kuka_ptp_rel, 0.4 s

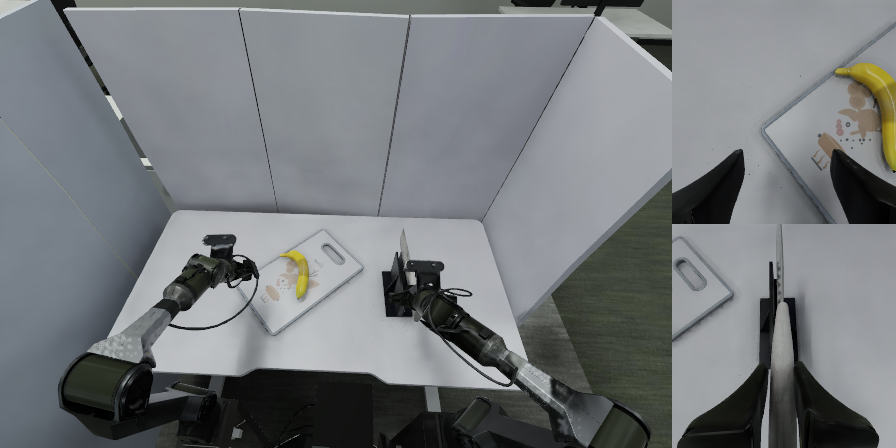R joints 44 67 -45 -36 49 59, 264 -189 205, 63 1 -78, 3 -100 1, 19. L joints -7 74 -46 12 34 -21, 320 286 167, 53 6 -85, 9 -100 -1, 65. Camera -127 -16 912, 65 4 -76, 7 -100 0

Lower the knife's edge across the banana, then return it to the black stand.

R: PTP_REL {A1 0.10, A2 0.51, A3 1.80, A4 -1.33, A5 -1.81, A6 2.01}
R: GRIP(0.0)
L: GRIP(65.5)
